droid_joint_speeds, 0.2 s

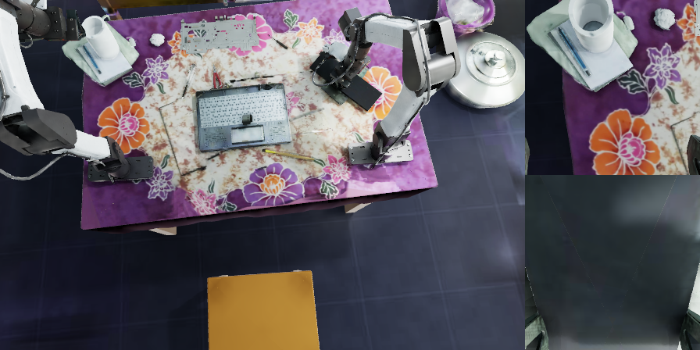R joints 16 98 56 -49 0 -29, 266 -335 31, -1 0 -100, 70 -71 -1, 84. L joints 12 77 97 -85 6 12, 272 449 311, 44 -1 -90, -3 -100 0, 98. Camera -312 -16 987, 26 -2 -96, -7 -100 0

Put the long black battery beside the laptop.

[0.05, -0.12, 0.15, -0.25, -0.01, 0.12, 0.25, 0.00, 0.00, 0.00, 0.00, 0.00, 0.00, 0.00]
